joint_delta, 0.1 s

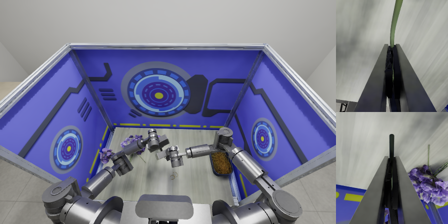R joints -15 95 -6 -79 -122 -80 77, 439 49 196, 29 25 -92, -47 88 8, 1. L joints 26 93 -34 -74 -48 109 -103, 478 71 202, 7 -15 -99, 44 -88 17, 2. Camera -90 -21 1312, 67 3 -75, 3 -100 -2

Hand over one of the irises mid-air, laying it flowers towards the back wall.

R500500500500500499499499 L500500500500500500501524
